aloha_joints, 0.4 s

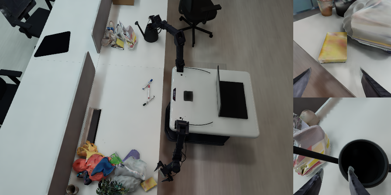R joints -50 100 86 -27 -10 13, 347 -662 197, 59 -47 -66, -76 -60 -25, 43. L joints 86 111 53 22 43 24, 147 747 45, 70 55 -46, 62 -78 3, 88. Camera 223 923 1721, 4 -45 -89, -100 -10 0
[1.504, 1.943, 0.928, 0.378, 0.746, 0.419, 1.00, -0.867, 1.737, 1.504, -0.475, -0.179, 0.235, 0.49]

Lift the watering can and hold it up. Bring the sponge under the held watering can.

[1.519, 1.993, 0.948, 0.435, 0.803, 0.438, 1.00, -0.871, 1.771, 1.533, -0.471, -0.212, 0.239, 0.48]
